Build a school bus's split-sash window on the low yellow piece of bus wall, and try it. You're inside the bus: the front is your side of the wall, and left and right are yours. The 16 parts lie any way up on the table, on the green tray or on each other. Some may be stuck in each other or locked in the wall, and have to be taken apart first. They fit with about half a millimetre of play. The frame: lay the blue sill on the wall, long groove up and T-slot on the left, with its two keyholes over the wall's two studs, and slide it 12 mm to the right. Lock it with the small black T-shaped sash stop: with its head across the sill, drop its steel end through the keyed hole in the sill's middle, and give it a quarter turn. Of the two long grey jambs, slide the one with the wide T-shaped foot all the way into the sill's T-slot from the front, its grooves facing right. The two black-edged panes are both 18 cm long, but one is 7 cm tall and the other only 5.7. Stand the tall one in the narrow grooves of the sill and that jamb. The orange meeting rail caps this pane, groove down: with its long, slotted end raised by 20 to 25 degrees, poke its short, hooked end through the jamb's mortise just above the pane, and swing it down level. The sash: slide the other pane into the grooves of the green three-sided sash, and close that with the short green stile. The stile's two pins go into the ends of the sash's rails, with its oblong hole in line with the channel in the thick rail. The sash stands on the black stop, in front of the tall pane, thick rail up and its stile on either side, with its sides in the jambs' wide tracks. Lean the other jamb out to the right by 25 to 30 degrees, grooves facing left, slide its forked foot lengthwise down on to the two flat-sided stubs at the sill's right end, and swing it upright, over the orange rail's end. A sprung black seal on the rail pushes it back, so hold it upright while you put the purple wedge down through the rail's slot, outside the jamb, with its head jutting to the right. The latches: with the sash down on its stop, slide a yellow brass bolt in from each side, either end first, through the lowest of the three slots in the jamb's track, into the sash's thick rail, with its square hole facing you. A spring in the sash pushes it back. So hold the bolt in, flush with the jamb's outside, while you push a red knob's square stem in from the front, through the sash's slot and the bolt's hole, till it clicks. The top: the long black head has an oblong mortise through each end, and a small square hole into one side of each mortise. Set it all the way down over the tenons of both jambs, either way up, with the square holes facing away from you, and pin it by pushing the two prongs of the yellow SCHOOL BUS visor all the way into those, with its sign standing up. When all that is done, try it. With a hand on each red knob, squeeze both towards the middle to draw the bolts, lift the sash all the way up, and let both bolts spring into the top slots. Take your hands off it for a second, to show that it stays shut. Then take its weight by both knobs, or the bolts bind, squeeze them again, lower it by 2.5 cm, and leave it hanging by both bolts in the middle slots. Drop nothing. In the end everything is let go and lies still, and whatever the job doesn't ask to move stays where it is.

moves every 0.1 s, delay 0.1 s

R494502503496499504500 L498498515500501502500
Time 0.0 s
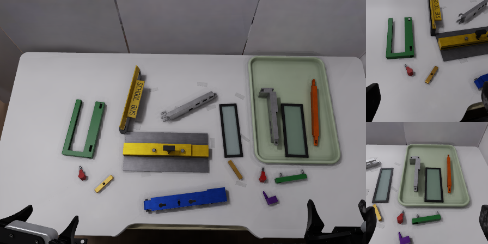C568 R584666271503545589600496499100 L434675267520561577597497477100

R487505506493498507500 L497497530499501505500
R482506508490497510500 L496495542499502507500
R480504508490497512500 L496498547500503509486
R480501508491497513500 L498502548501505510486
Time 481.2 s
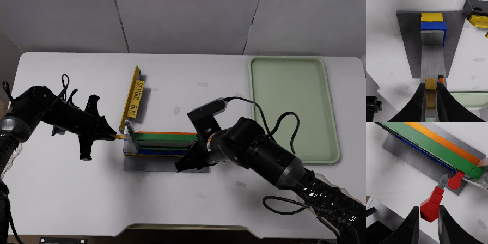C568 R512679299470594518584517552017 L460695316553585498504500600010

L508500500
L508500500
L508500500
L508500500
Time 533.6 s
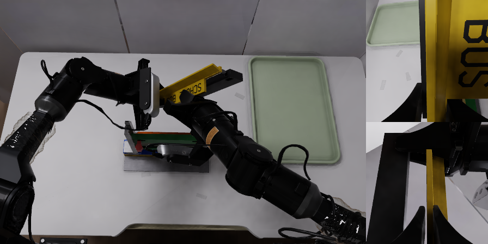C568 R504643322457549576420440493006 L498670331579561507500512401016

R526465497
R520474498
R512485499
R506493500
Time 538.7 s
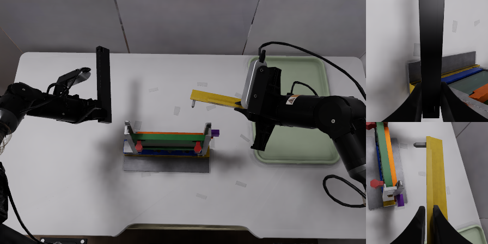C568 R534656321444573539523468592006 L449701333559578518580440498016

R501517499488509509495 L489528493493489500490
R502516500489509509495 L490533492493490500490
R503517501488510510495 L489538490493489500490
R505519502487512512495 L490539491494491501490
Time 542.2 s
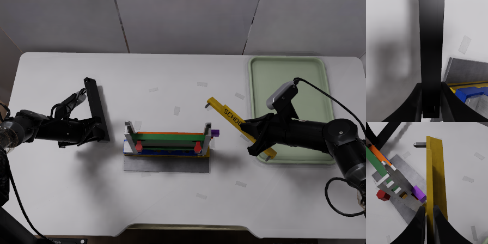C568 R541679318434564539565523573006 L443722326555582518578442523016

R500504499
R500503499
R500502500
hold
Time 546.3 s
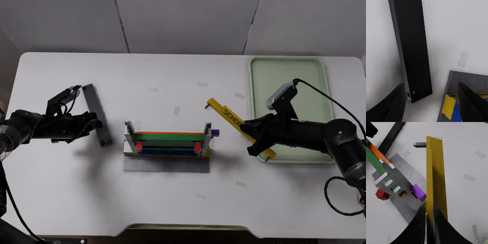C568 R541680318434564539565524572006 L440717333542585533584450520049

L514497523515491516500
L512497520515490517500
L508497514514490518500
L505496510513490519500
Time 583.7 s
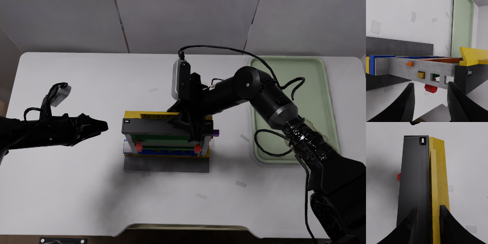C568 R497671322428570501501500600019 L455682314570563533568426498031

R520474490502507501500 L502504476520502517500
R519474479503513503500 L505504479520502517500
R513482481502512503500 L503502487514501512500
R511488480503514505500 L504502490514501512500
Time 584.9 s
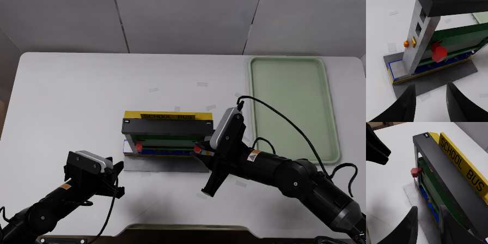C568 R511668298428554544550497586019 L465689298548557566587478456026

R519530496505523509505 L519502515525504508500
R519534501504523507500 L517499515522504506500
R518532505503522506500 L514497513517504504500
R513523506503517505500 L511496508511503502500
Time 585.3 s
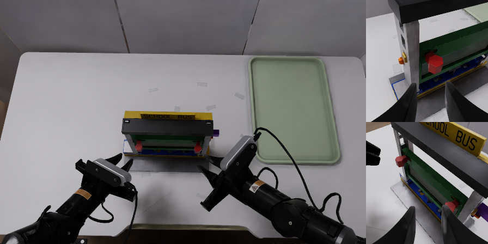C568 R517680296437547562570500571024 L469693303545547576587498450026

R507521509503514502500 L507495504507502500500
R503520511503513502500 L505495501504502500500
R502519511502512501500 L504496500
R502516510502511501500 L504497500
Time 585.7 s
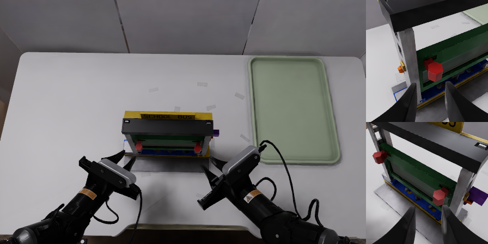C568 R518686298446545571580500560024 L470693304545545578586502449026

R502512508502508500500 L504497500
R501510507502506500500 L503497500
R501509507502505499500 L503496500
R500508507501505499500 L503496500
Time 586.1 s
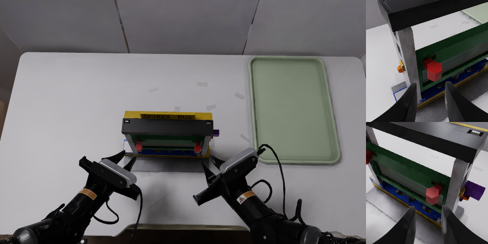C568 R519690300451544575584500554024 L470693304545545577586502449026

R499507506502505499500 L503496500
R498506507502505499500 L503496500
R497503507502504500500 L503496500
R497500506502503500500 L503496500
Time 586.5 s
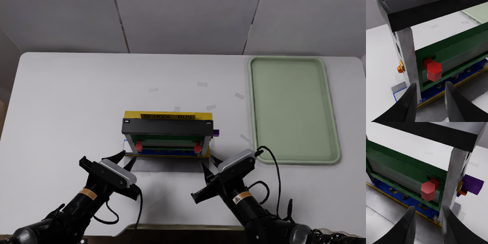C568 R519693301456545577587499550024 L470693304545545577586502449026

R497499504 L503496500
R498498503 L503496500
R498498503 L502497500
R498498503 L501498500
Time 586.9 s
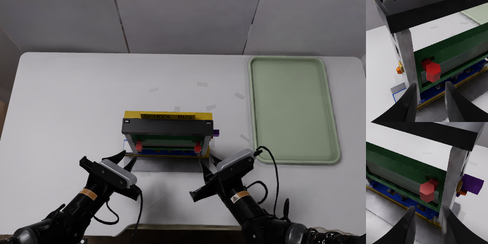C568 R519693301457546578587500549024 L470692304545544577586502448026

R498498503 L501498501
R498497503
R498497503
R498497503
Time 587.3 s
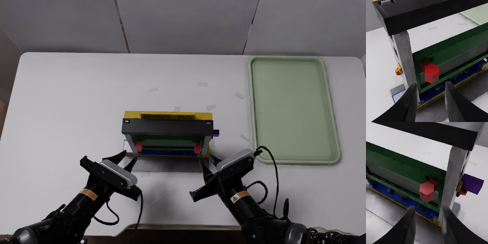C568 R519693301457546578587500549024 L471692304546544577585503448026

R498498502
R498498502
R498498503
R499498503
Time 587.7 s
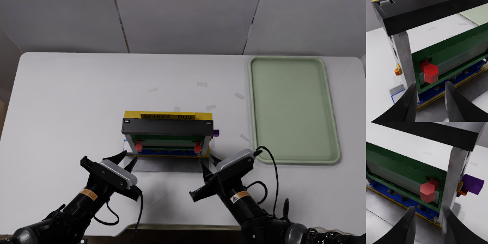C568 R519693301457545578587500549024 L471692303546544577585502448026

R499498503
R499498503
R499498503
R499498503
R499498502
R498498501
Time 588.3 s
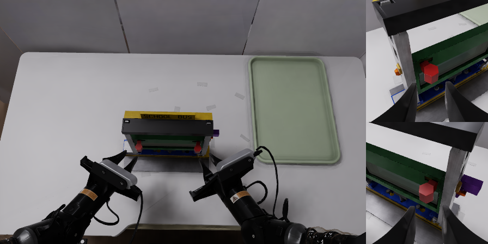C568 R519693302457545579588499548024 L471692304546544577585502448026

R498498501
R498499500
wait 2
R496502504 L503503504
R493504508 L506506507
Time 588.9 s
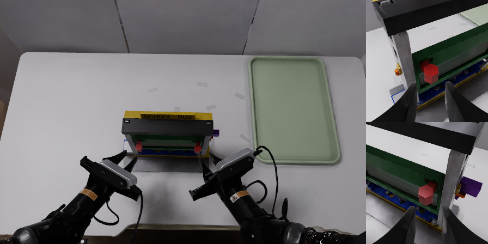C568 R518693302458544579588498548024 L471692304546543577585502448026

R491506510 L508508510
R492506511 L508507511
R494504509 L506505508
R495502508 L505504507
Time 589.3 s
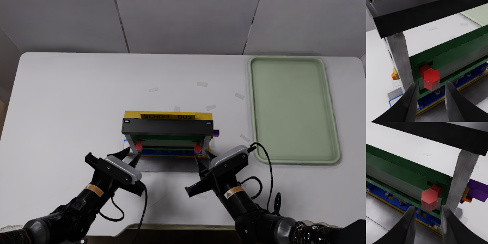C568 R516696305457545579587498548024 L473694307546543577585502448026

R496502508 L505504506
R496502508 L505505507
R497502507501499501500 L504504506
R497501507 L504504506
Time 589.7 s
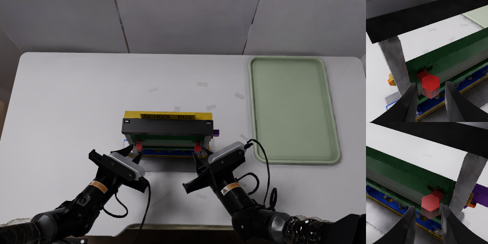C568 R515697307457545578587498549024 L475696309546543577585502448026

R496502507 L504504506
R497501505 L502503504
R498500503 L501502502
R500499502
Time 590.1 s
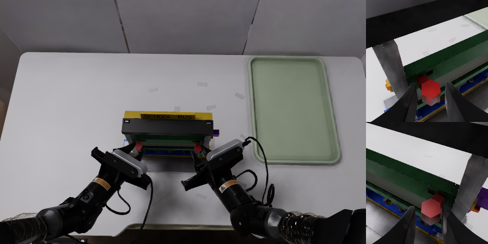C568 R514697309456544578587499549024 L475696311546543577585502448026

R500499502
R500499502
R500499501
R500499501
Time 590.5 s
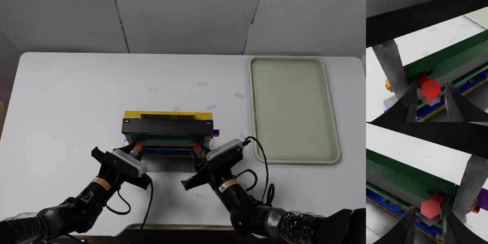C568 R514698309456544578587499549024 L475697311546543577585502448026

R500498501
R500499501
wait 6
R500499501501500500476 L500500500500500499474
R499499501501500500476 L500500500500500499474
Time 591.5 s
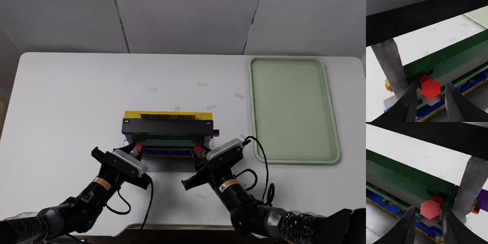C568 R514697309457544579587499549018 L475697311546543578586502449017

R499500500500500500483 L501500499500500500484
R499499499500500499483 L501501499500501500484
R499500499500499499483 L501501499500501501484
R498500499
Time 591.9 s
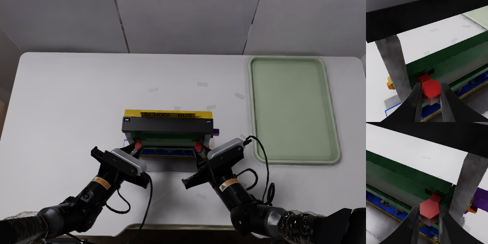C568 R514697310457544579588499548017 L475697311546543578586501449017

R498500499 L501501498
R498500498
R498500498
R498500499
R498500499
R498499499
R498499498
R498500498
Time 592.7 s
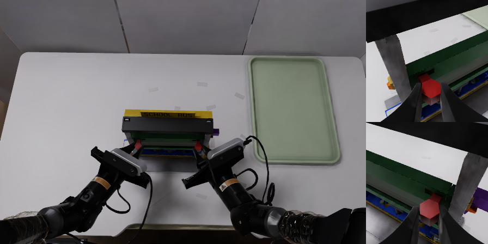C568 R514697310457544579588499548017 L475697311546543578586502449017

R498500499
R498500499
R498500498
R498500498
R496499499 L503501498
R494499499 L506501498
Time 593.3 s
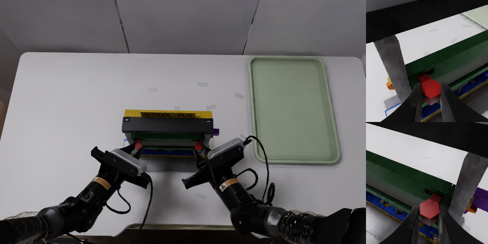C568 R514697310457544579588499548017 L475697311546543578586502449017

R494499499 L505501499
R492499499 L506500499
R490499499 L507500500
R488499499 L508500500
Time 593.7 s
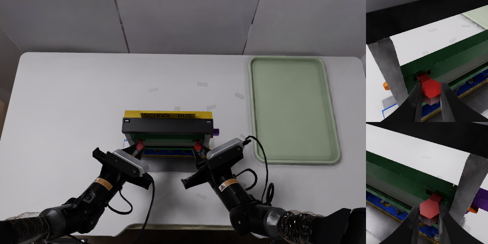C568 R514697310457544579588499548017 L476697311545543578586501449017

R488498499 L509500500
R490499499 L507501500
R492499499 L505500500
R494499499 L504500500
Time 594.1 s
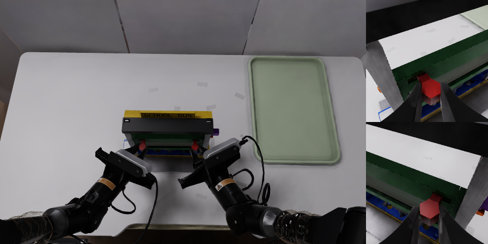C568 R512697310458544579588499548017 L478697311545543578586501449017

R494499499 L504500500
R494499499 L504501500
R494499499 L504501500
R494499499 L504501500
R495499499 L504500500
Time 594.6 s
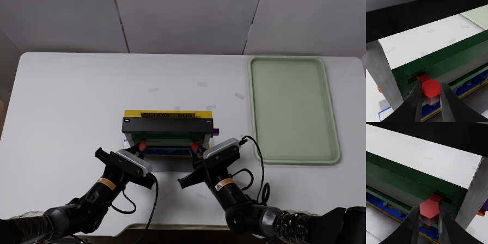C568 R512697310458544579588499548017 L478697311545543578586501450017

R495499498 L504500499
R496499498 L504500499
R496499498 L503501499
R496499499 L503500499
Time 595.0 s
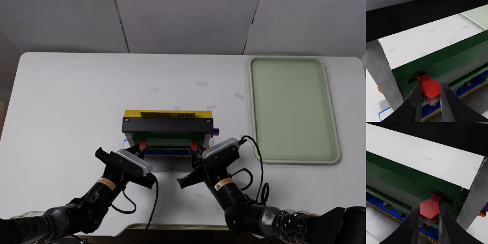C568 R512697310458544579588499548017 L478697311545543578586501450017

R496499499 L504500499
R496499498 L504500499
R496499498 L504501499
R496499499 L504500499
R496499499 L504500499
R496499498 L504501499
R496499498 L504500499
R496493497 L504495499
R496488496 L504489499
R496483496 L503484498
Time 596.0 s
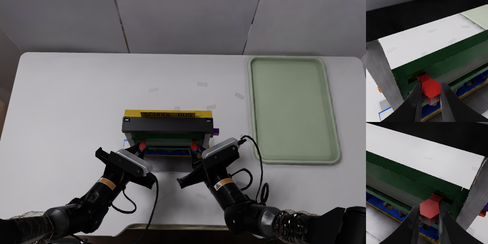C568 R512697310459545579588498548017 L478697311544545578586502450017

R496478497 L503479499
R497473498502499502490 L504475501503502499490
R497470499503499503490 L504471503504501498490
R497470499503499503490 L504470504504501498490
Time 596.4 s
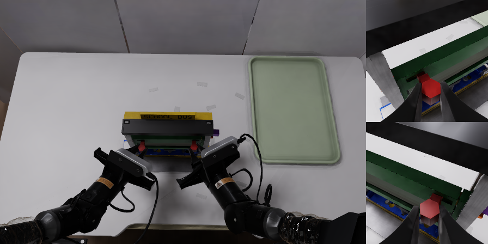C568 R512694309459547578588497548017 L478693309545547576585502448017

R497470499503499503490 L503470504504500498490
R497474498502499503490 L503474504504500498490
R496478498502498503490 L503478504504500498490
R496480498502498503490 L503481504503500498490
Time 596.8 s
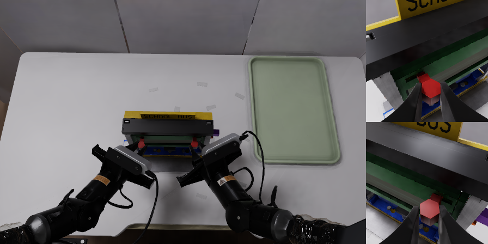C568 R512689309459546579588497548017 L478688309545547576585502448017

R496481498502498503490 L503482504503500498490
R496483498502498503490 L503484504503500498490
R496485498502498503490 L503486504504500498490
R496486498502498503490 L503487503504500497490
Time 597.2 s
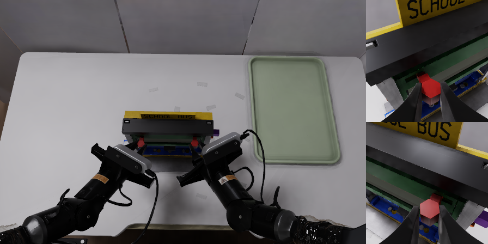C568 R512688309459547578588497548017 L478687309545547576585502448017

R496486499502498503490 L503487503503500497490
R496486499502498503490 L503487504503500497490
R496487499502499503490 L503487504504501498490
R496487498502499503490 L503487503503500498490
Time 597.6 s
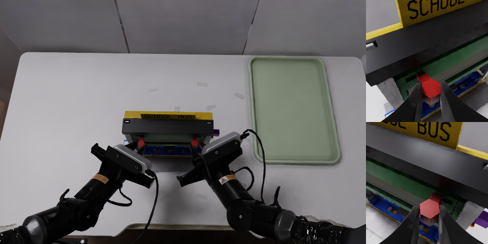C568 R512687309459547578588497548017 L478687309545547576585502448017

R496487498502498503490 L503487503503500498490
R496487498502498503490 L503488503503500498490
R496487498502498503490 L503488504503500497490
R496487498502498503490 L503488504503501497490
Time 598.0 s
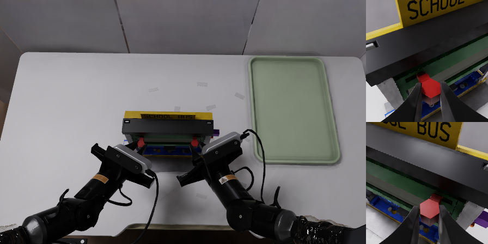C568 R512687309459547578588497548017 L478687309545547576586502448017

R496487498502498503490 L503488504504501497490
R496487498502498503490 L503488503504501498490
R496487498502498503490 L502488503504500498490
R496489499502498502490 L502488503504501499490
